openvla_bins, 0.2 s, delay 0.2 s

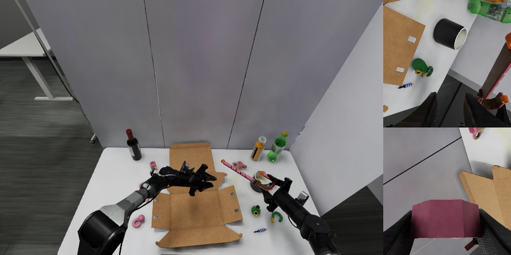R 307 226 744, -26 -36 90, -39 89 25, 55. L 84 229 781, 84 21 50, 38 -89 -26, 26. Camera 945, 1 -71 -71

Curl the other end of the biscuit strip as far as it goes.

127 131 127 128 124 126 127 126 131 129 124 127 129 69
